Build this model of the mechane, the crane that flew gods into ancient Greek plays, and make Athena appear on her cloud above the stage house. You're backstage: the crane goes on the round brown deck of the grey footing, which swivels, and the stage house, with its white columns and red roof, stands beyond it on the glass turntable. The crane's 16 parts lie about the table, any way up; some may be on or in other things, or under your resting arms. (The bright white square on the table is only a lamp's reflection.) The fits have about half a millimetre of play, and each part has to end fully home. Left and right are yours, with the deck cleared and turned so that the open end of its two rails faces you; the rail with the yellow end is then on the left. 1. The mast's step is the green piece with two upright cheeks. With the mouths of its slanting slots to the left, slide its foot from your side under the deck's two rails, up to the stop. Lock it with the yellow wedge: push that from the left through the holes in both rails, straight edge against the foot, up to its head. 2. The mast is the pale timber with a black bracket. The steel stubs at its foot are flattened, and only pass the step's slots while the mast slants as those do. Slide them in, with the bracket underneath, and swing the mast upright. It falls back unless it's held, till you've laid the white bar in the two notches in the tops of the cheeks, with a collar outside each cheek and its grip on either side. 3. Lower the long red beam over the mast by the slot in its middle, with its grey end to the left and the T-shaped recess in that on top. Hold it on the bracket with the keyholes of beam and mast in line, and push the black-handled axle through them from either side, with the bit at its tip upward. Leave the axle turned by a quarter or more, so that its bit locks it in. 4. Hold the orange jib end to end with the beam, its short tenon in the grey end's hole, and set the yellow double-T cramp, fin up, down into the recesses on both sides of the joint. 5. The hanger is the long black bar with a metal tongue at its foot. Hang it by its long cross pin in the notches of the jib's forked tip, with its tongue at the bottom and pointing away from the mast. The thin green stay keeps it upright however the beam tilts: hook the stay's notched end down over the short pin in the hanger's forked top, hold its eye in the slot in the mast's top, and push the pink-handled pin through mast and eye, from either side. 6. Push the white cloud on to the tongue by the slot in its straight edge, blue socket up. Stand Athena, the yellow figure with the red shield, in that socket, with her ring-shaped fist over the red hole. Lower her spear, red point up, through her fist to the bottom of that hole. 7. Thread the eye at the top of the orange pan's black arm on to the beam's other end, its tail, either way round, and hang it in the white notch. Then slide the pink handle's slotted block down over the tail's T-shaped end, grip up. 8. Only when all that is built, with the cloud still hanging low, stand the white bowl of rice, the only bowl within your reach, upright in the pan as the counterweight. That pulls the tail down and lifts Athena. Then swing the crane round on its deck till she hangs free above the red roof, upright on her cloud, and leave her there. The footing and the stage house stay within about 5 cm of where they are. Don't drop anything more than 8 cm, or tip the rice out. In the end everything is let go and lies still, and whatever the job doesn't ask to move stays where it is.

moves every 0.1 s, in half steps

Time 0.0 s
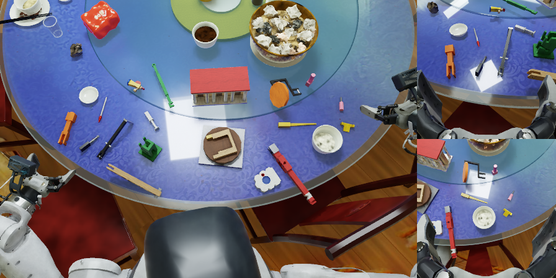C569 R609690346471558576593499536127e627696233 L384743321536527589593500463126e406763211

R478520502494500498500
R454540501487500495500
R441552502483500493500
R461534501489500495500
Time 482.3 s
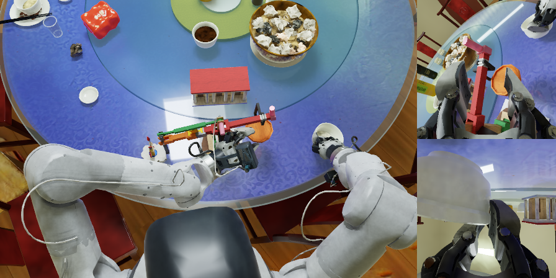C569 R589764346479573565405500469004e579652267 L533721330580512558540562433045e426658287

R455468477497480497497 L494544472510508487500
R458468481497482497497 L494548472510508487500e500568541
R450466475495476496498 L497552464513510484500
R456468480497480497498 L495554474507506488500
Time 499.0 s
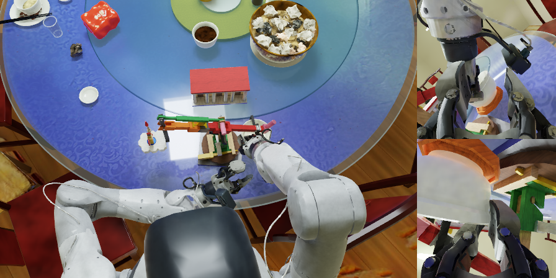C569 R529766346473577557421516441003e552649268 L532750314587473542548565442045e405735284

hold
hold
hold
R500502500510500502498
R499504502521500502498
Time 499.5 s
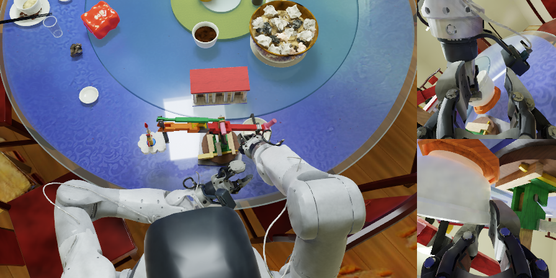C569 R529765347472573562420519443003e551650269 L532750314587473542548565442045e405735284

R500512494518496503498
R501512492514494502498
R506508492509486499498
R507506488503478499498e522506509
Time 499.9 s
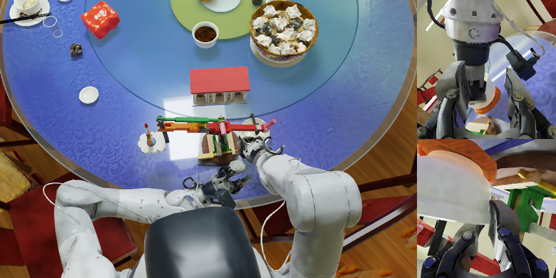C569 R528766346466567566426524437003e552652272 L532750314587473542548565442045e405735284

R513504490500476500498e526504506
R509502493498474499498
R511500494496476498498
R512500496494478498498
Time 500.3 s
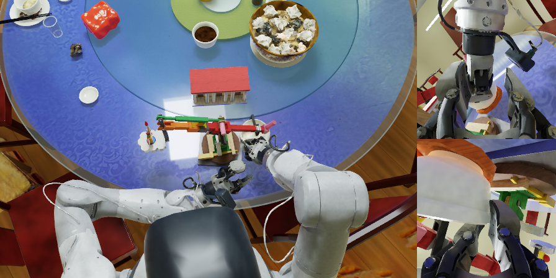C569 R530767343454569556440523424003e555652273 L532750314587473542548565442045e405735284

R510500497494484500498
R507500499494486500498
R504500500498492499498
R503500503
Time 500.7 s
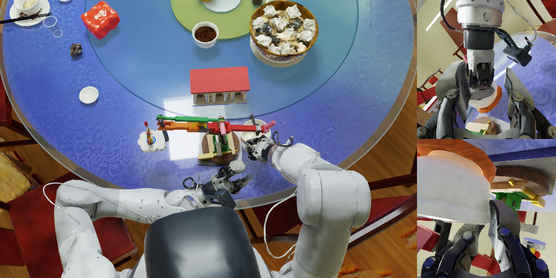C569 R531767343451571551446521418003e557653273 L532750314587473542548565442045e405735284

hold
hold
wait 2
R498506499
R498512499
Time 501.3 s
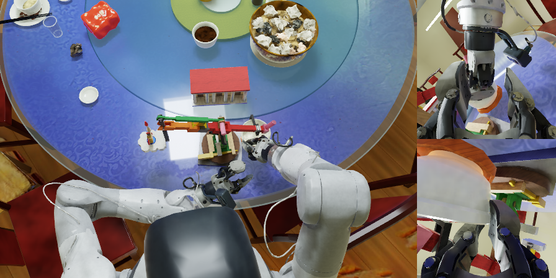C569 R531768343451570551446521418003e557653274 L532750314587473542548565442045e405735284

R498508499
hold
hold
hold
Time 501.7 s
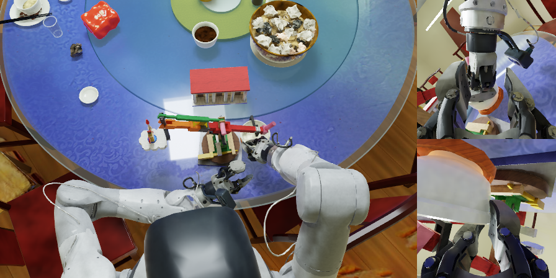C569 R531768343451571551446521418003e557654274 L532750314587473542548565442045e405735284

R499500502500500500516
R499500502500500500516
R500500500500500500512
hold
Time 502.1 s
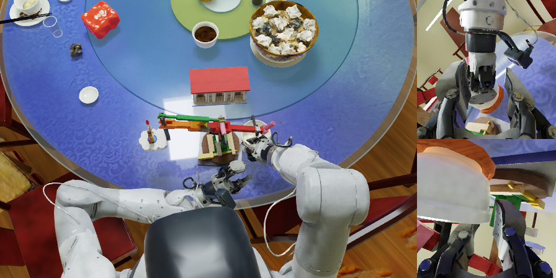C569 R531768343450570551446521418017e557653274 L532750314587473542548565442045e404734285

hold
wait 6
R511486489 L479490504502498516500
R522472479 L459478511502496531500
R527462476 L447464513505494535460
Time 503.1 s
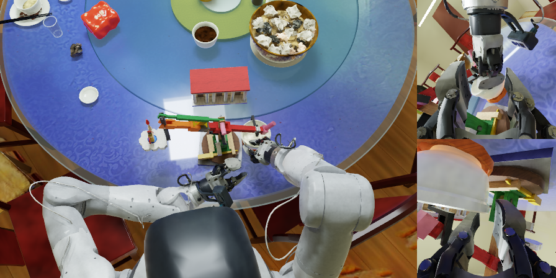C569 R533765340450571550446521418017e557651271 L526748316589487545539572443039e398727285

R527460476 L449462507505496535460e436430482
R516444487 L456468506504496532468e444444477
R505430498 L461466510505496526488
R501426503 L467470506504498521500
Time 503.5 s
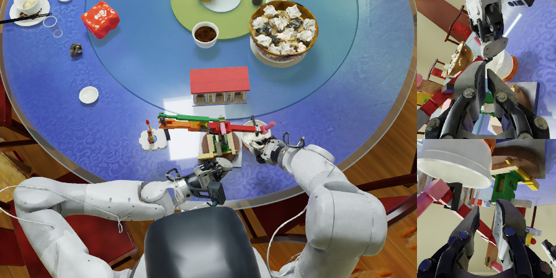C569 R536754337450571550446520418017e558645260 L517743318588506547523581446000e387714281

R501426503 L467472508504496521500
R501424503 L465472507504496523500
R502424505 L467470508504496523500
R501424507 L466472510504496523500
